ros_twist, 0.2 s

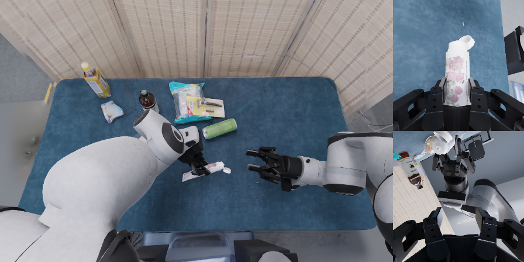R 367 -172 204, 22 97 8, -91 17 38, 50. L 372 -23 94, -31 -58 -75, -90 -5 42, 29. Camera 195 17 894, 38 -1 -92, -5 -100 0

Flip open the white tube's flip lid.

right_twist: {linear: {x: -0.003, y: -0.007, z: 0.003}, angular: {x: 0.00, y: 0.00, z: 0.00}}
right_gripper: {position: 0.050}
left_twist: {linear: {x: -0.033, y: -0.103, z: -0.113}, angular: {x: 0.49, y: 0.55, z: -0.31}}
left_gripper: {position: 0.000}
